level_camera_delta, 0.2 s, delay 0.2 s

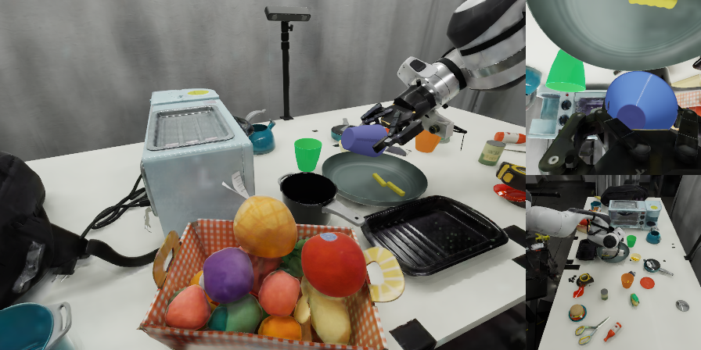R 231 260 559, -79 56 -24, 29 1 -96, 74. Camera 386, -2 52 85, 100 4 0

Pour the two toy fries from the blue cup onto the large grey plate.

R549489513514499455460
